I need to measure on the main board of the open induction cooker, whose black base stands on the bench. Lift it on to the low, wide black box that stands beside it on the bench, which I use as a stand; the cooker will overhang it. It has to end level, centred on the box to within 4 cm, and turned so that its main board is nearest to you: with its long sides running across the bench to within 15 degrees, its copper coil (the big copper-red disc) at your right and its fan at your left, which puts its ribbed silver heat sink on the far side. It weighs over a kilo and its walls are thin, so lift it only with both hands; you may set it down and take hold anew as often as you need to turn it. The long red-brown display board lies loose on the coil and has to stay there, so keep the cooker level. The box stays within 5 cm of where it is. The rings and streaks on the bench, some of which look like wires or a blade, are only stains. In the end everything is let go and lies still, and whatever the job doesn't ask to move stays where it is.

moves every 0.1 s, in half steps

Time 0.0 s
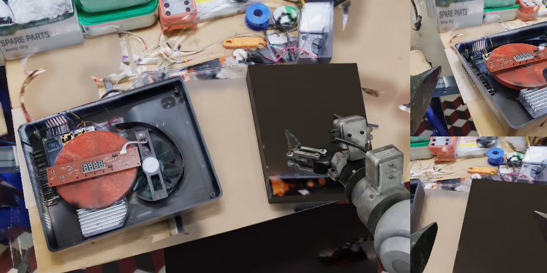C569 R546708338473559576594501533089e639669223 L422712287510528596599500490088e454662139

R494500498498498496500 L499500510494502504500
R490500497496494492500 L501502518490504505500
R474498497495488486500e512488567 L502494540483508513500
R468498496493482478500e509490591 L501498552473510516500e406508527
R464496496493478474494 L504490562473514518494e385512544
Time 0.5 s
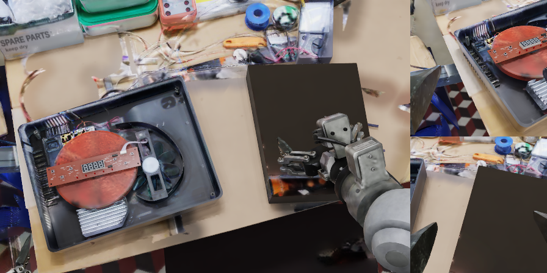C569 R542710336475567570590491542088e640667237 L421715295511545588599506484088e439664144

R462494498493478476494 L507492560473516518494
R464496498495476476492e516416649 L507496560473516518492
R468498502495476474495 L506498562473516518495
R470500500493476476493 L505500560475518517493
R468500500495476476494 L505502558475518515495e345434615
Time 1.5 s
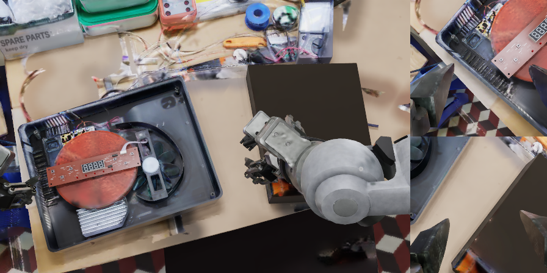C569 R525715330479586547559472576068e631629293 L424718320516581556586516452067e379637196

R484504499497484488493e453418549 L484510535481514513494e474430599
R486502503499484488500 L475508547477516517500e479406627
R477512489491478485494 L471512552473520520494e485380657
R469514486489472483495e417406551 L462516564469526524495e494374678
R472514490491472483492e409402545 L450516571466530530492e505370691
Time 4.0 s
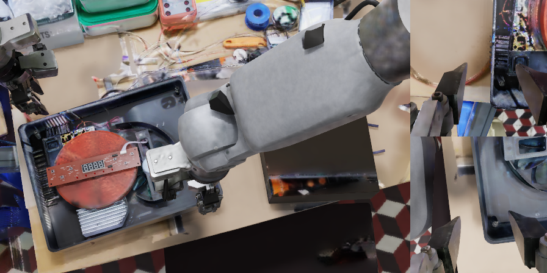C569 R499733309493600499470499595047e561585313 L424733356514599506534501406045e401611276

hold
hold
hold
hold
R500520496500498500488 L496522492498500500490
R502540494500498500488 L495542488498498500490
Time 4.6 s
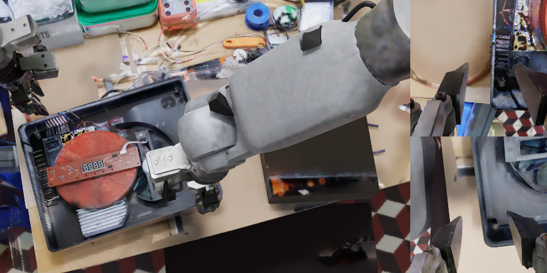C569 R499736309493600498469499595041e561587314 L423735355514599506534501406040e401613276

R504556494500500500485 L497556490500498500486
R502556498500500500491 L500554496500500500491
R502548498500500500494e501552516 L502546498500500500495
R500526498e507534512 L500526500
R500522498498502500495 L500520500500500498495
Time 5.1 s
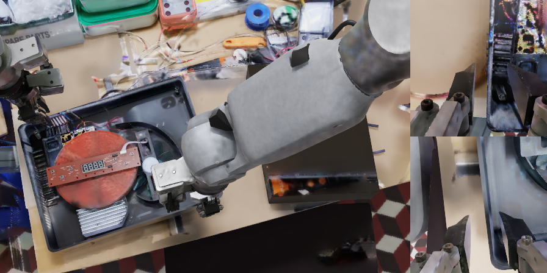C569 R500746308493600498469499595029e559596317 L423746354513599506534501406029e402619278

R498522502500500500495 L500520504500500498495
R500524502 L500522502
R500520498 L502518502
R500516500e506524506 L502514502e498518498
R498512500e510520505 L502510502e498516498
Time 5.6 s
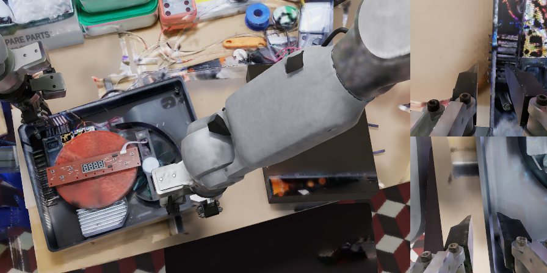C569 R500751308493600499468499595025e559600318 L423751354514599505534500406025e403622279

R498510500 L502510502
R498512502 L498510502
R500514504 L500512502
R500510502500500500475 L502508502500500500475
R500504502500500500475 L502502502500500500475
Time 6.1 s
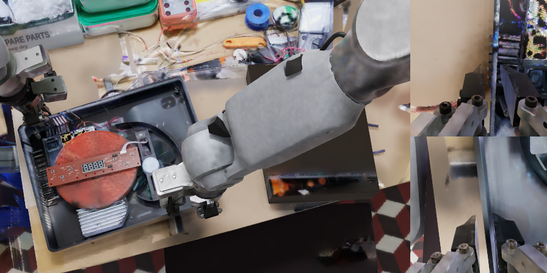C569 R499754308493600498469499595010e559603319 L423754354514599505534500406010e403625279

R500500500500500500484 L502498504502500500484
hold
hold
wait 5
R500492500 L502492500
R500486500 L502486500
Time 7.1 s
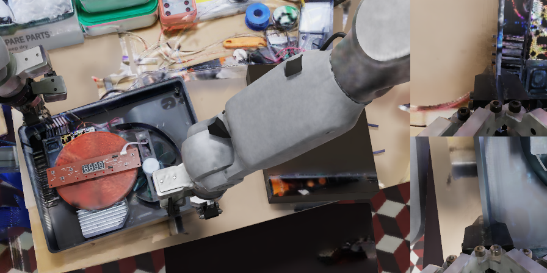C569 R500753308493600498468500595004e559603319 L423753354514599506534501406003e403624279

R498472502 L502470502
R496460508 L500458506
R496458508 L498456506
R496462506 L500460504
R496476504 L500476504
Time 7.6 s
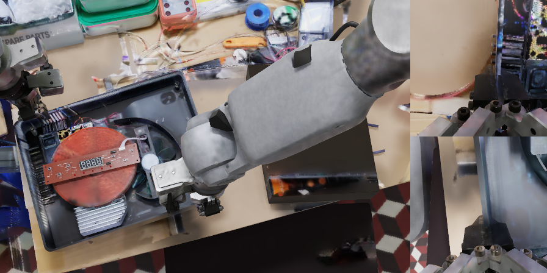C569 R500746308494600498468500595004e561598317 L423746354514599506534501406003e401620277

R496488506 L500488504
R496494504 L498494504
R496494504 L498494504
R496494506 L498494504
R496494506 L498494504
R496496506 L498494504
R496498504 L498496502
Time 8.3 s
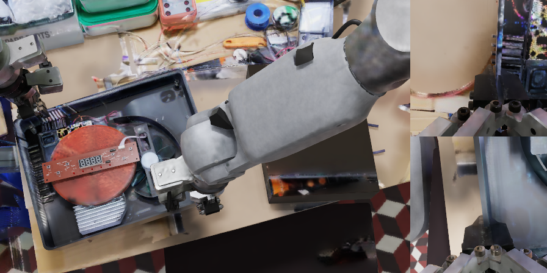C569 R500745308493600498468500595004e561596317 L423745354514599506534501406003e401619277

R498498502
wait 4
R502500504500498500497 L500500496500498500497
R506500506500496500497 L498500494500494500497
R513500517502490500497 L499502486500488500497
R519500523500484500497 L497500480500486500497
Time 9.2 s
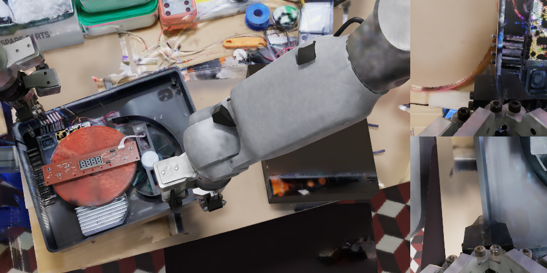C569 R501745310493600498463499593003e562596317 L422745352513599506540501408003e399619275

R524500531500480500497 L498500470500480500497
R528500540500476500497 L498498466500476500497
R528500540500474500497e524502501 L500500462500476500497
R526502542502474500497e532510504 L502498462500476500497
R522504539500476500497 L504498458500476500497
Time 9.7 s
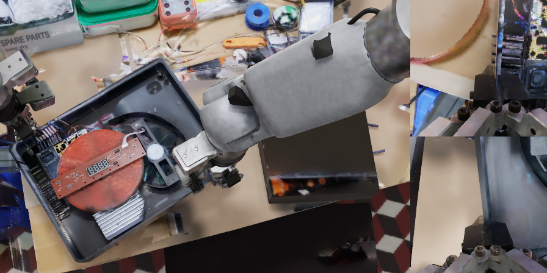C569 R507745320493600497443499582003e566594317 L421745343511599509559501420003e392618266

R520504537498476500497 L505500454500474500497
R522502541500474498497e524514505 L508500456500474500497e482484471
R520502541500474498497e530520506 L512500457500476498497e485480475
R512504537498476502497 L508498456500476500497
R510504537500476500497 L511500453500474500497
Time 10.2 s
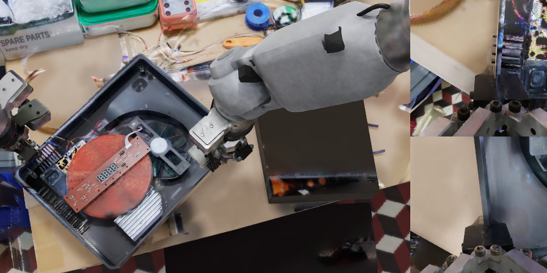C569 R512744331494600495425499566003e569597317 L422745332509599512578500437003e387615258

R512504539500474500497 L515500453500476500497e497466490
R508504539500474500497e514526507 L515500451498478502497e499468490
R506504538500474498497e518532507 L517500453498478502497
R502506534498476500497 L519500453500476500497
R500506536498474500497 L521500453500474500497
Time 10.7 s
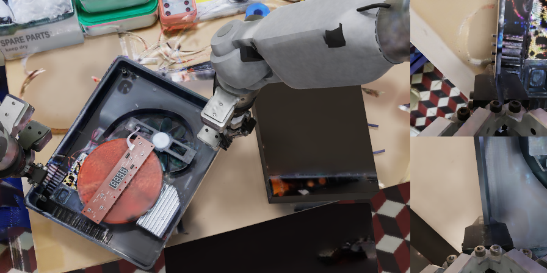C569 R513744340495600494412499548003e571600318 L425745322506599514589501455003e385611253

R502506538500474498497 L525500455500476500497e497486490
R500506538500474498497e502532506 L529500456500476500497e502478500
R498506536500474498497e506538506 L529498456498476502497
R494508532498476500497 L530500458498478500497
R492508532500476500497 L532500458500478500497
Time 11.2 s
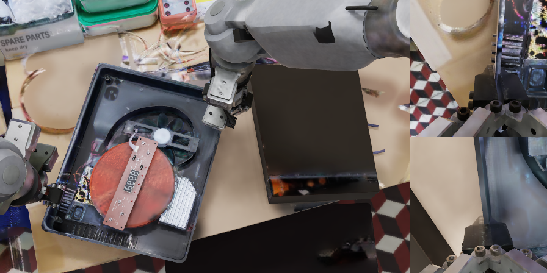C569 R512744351497600493403499524003e569607320 L432745311502599514598501481003e384610251

R490508533500474498497 L534504460500476500497e506490508
R488512531500474498497e490542505 L536506458500476500497e509490515
R486516527500478500497e496550506 L530510464500480502497
R487520517498482500497 L528512470500484500497
R496516508498490498497 L521508481498492500497
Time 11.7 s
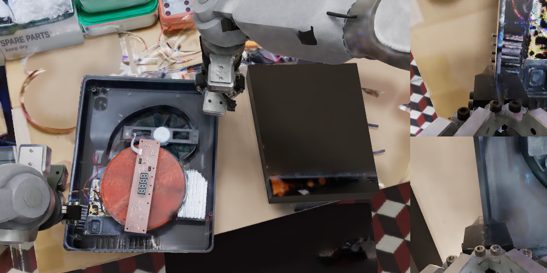C569 R510746358498600492400499505003e566614320 L439747303500599515600500500003e384610252

R496518508500492498497e500532502 L515512487498496500497
R496520508500492500497e506538502 L515516489500496500497
R496520502 L511512489
R500518498 L508512492
R502518500500498498497 L506514496500500500497
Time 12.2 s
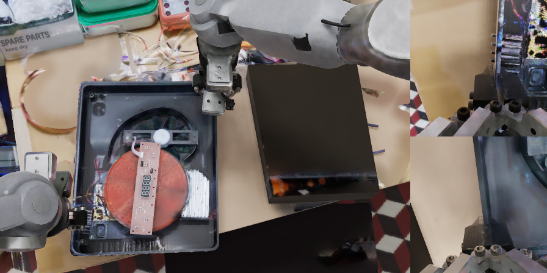C569 R509750359499600492400499500004e566620321 L441750301499599515600500505003e385612254

R500520500e508530500 L506516496
R500516498e512530499 L504512496
R500516496 L504512498
R502518498 L504514500
R502514498 L502510500
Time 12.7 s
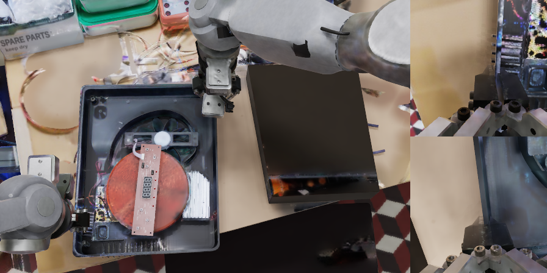C569 R509752360499600492400499499004e567625321 L441752301499599515600501505003e386614256

R500510498 L502506498
R500508498e508514498 L502506498
R500508498e508514498 L502506498
R500508498 L502506498
R500508498 L502506498
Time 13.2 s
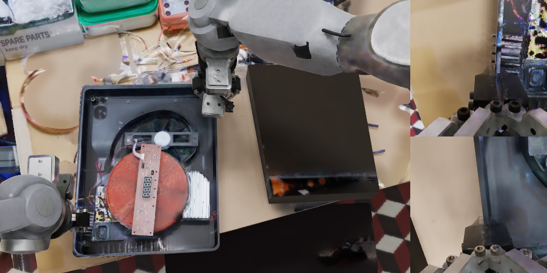C569 R509752360500600492400499499003e568626320 L441752301499599515600501505003e386614256

R500508498 L502506498
R500508498 L502506498
R500508498 L502506498
R500508498500500500537 L502506498498502500537
R500508498500500500537 L502506498498502500537
R502508494500500500530 L500506496500502502530
R502508492500500498512 L496504494500500502512
R502504494 L498502494
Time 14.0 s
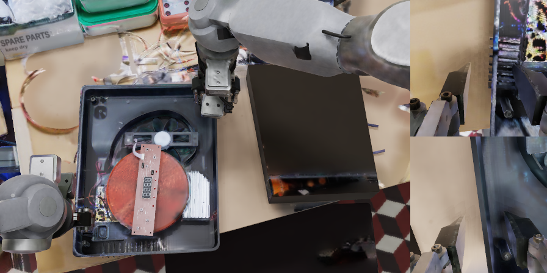C569 R508753360499600493400499499039e568626320 L442753301499599515600500504038e386614256

R502502496 L500502494
L500502496
hold
R500488498500500500505 L500486500500500500505
R500472500500500500505 L500472500500500500505
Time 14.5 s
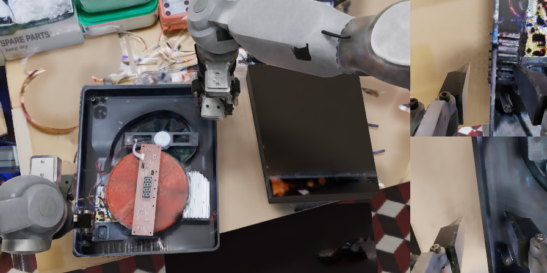C569 R508753359500600492400500499040e568626320 L442753300499599515600501504039e386614256

R500444504 L500446502
R502422508 L500428502
R498414506e538464498 L501418510502502498500
R498414502e542468496 L503418516502506498500e485474455
R495438488 L504440528504512498500e493482476
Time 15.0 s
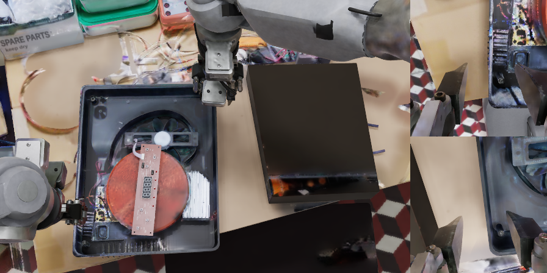C569 R509735358500600492400500499043e575618320 L442735301500599514600500501043e383606248

R495458480 L508462539504518498500
R500478464502500502500 L505480548504526498500
R500486458 L505486560506530498500
R503490450502498500500 L502492564504532498500
R501490448 L504492566504534496500e528468544
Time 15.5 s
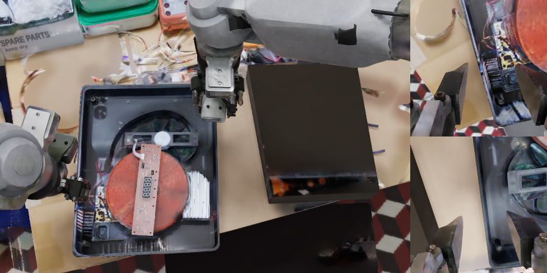C569 R508731347499600494400499499043e581613319 L445731313507598516596497473043e385603251

R501492446504500500500 L504494568504534496500e533462546
R503492448e530498494 L496494568506534500500
R503494446e528500496 L498496566504534500500
R499494446502498502500 L502498564504534498500e537476548
R501496444 L504496570504534496500e545470553
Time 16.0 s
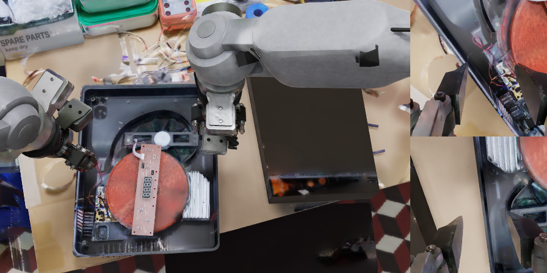C569 R509731335500600496400499499043e586612318 L448730327515598516584496446043e393597262

R499494446 L496496568504536498500
R501496448504500500500 L494498570506534498500
R501498448 L498502568506534498500e551486551
R501498446 L500502566504534498500e557490555
R501500448 L496500568504536500500
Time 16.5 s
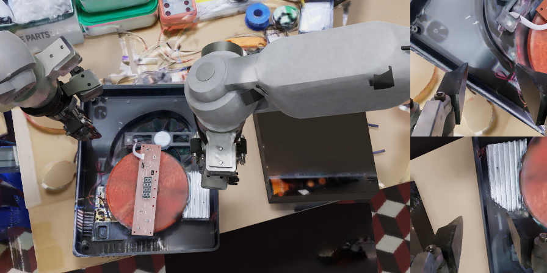C569 R508730321499600497400499499043e588611318 L450730342523597512560496420043e405593275

R501500448504500500500 L496502570506534500500
R501500448 L500504568504534498500
R501502446e506512500 L502504568504536498500
R501502448502498500500e506514500 L498504572506534498500
R500502464 L497502546504518498500e515530519
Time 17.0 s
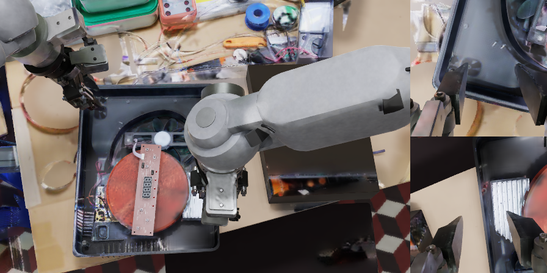C569 R509731308500600500400500500043e588612318 L451731357529596506529497404043e416600286

R500502468 L496502540504516500500e511532517
R500502470 L504502540502522498500
R500502466502498500500 L505500544504520498500
R499502480 L500500532504510498500
R499502482 L499500524502508498500
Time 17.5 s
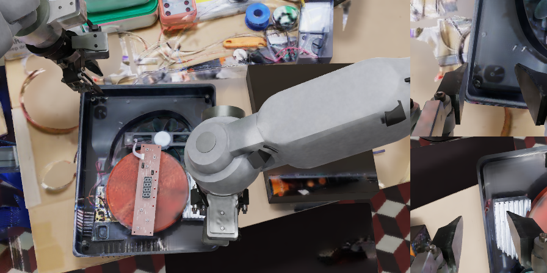C569 R509732301500600501400500499043e587613318 L451731365531595503514499401043e420607290

R499502484 L501502522502512500500
R499502484 L503500524502512500500
R499502486 L503500522502508498500e506526506
R499502486 L501500520502508498500e502528504
R498502492 L501500512
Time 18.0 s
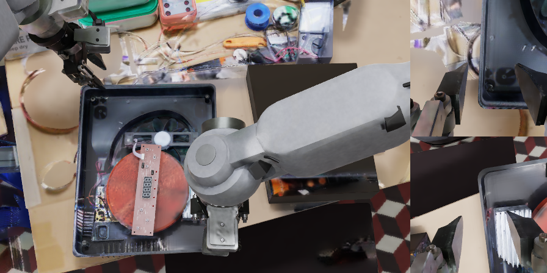C569 R509732297500600500400500499043e587614318 L452732369532595501505500400043e423613293

R498504492 L499502514502504500500
R498506492502500502500 L503502514502506500500
R498504492 L503502512
R500502496 L500500508
L500500504
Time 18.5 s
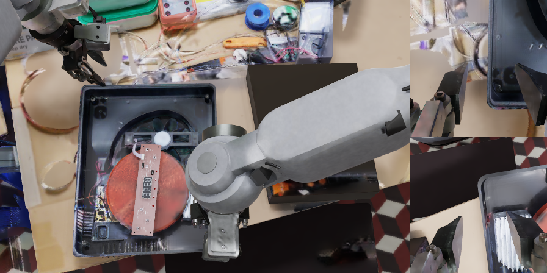C569 R509733296499600501400499499043e586614318 L452733371532595501502500400043e424615294

hold
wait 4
R502520500500500500492 L498520498500500500492
R504542500500500500492 L498540496500500500492
R506558498500500498487 L498558494500500500487
R502556498500500498491 L498558498500500500491
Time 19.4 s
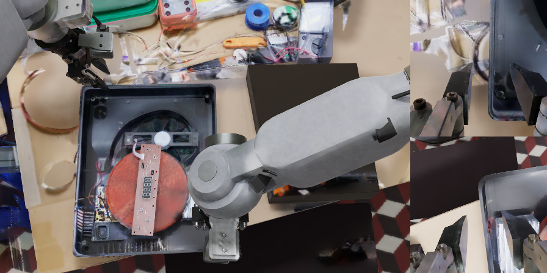C569 R509741296499600502400499498032e585618319 L453741371532595501502501400032e425620294

R502550496498500498494 L496550500498500500494e504550500
R502528498 L496526502e498532498
R500522500500500500495 L502518504502498498495
R498524502500498500495 L498520504502498500495
R502526498 L496526498
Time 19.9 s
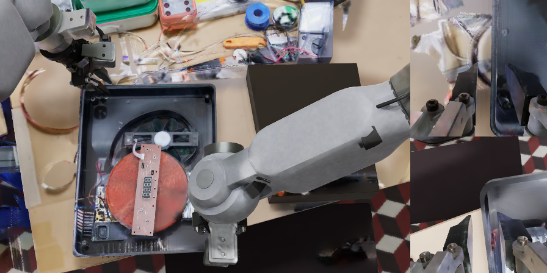C569 R509748296499600501400499498025e583623319 L452748371532595501502501400025e427628294

R500520498 L498520500
R500516500 L498516502
R498512500 L498510502
R500512500 L498512500
R498514500 L500512500e496520496
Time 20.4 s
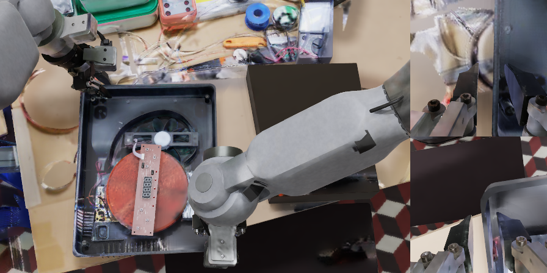C569 R509752296499600501400499498025e582626319 L452752371531595501502501400024e428631295

R500516500 L500516500e496524496
R500510500 L502508500
R500504500500500500475 L496502502500498500475
R498500502500500500475 L496498502500498500475
R498500502500500500484 L496498502500500500484
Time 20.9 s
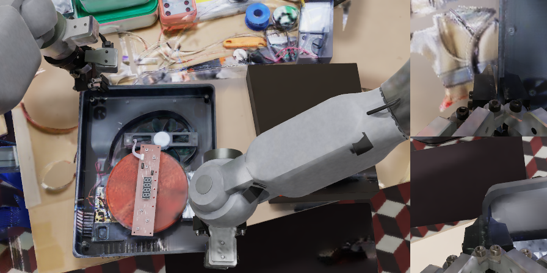C569 R509754296499600501400500498003e581627319 L452753372532595501502501400004e428634294

hold
hold
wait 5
R498490502 L498492498
R498482502 L498482498
R498462502 L498462500
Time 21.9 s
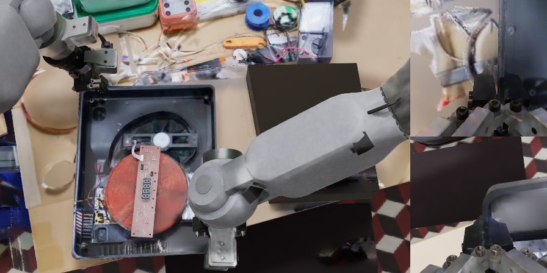C569 R509752295500600500400500498003e581625319 L452752371532595501502500400004e426632294

R500446508 L500444504
R500434508 L500432504
R500428508 L500428504
R500438508 L500438504e473466486
R500448508 L500448504e475478487
